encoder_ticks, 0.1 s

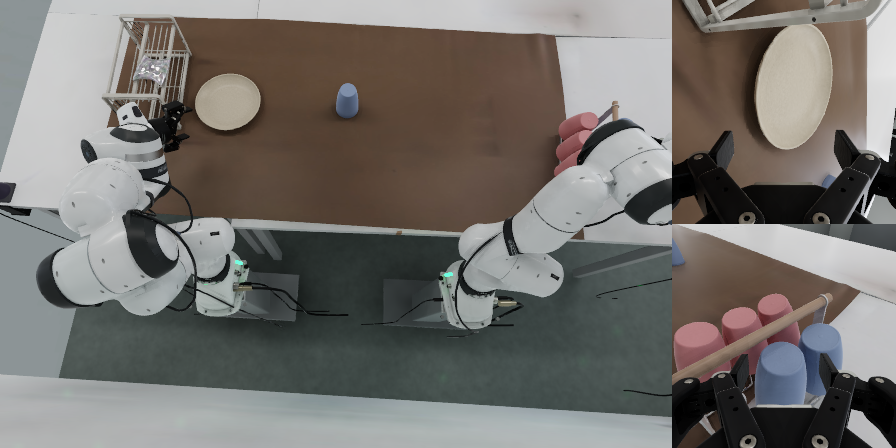R joints -27 22 -54 -109 67 77 -138, 361 -828 188, 68 56 -47, 64 -76 3, 70. L joints 9 -35 11 -167 -71 147 19, 408 500 125, 67 -35 -65, 58 -29 76, 87. Camera -222 12 1168, 30 1 -95, 5 -100 0
1746,2304,1437,809,2812,2925,481,70,2153,1646,2167,145,1237,3725,2266,87

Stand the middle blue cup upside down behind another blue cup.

1738,2316,1441,800,2816,2920,479,70,2153,1646,2167,145,1237,3725,2266,88
